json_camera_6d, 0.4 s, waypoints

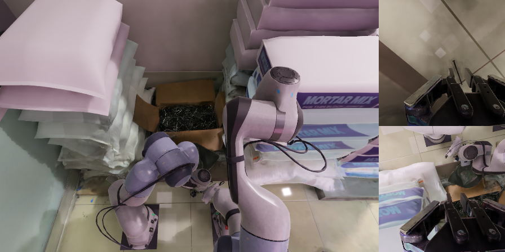R 223 38 764, 0 46 89, -99 -14 7, 24. L 54 433 1310, -6 52 85, -67 61 -42, 27. Camera 1379, 2 -54 -84
{"right": {"position": [0.223, 0.038, 0.764], "rotation": [-0.150, 0.876, -0.458, -0.989, -0.135, 0.066], "gripper": 0.024}, "left": {"position": [0.054, 0.433, 1.310], "rotation": [0.741, 0.596, -0.309, -0.669, 0.615, -0.417], "gripper": 0.027}}

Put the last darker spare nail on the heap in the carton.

{"right": {"position": [0.223, 0.038, 0.764], "rotation": [-0.150, 0.876, -0.458, -0.989, -0.135, 0.066], "gripper": 0.025}, "left": {"position": [0.052, 0.443, 1.326], "rotation": [0.744, 0.592, -0.311, -0.666, 0.619, -0.417], "gripper": 0.028}}
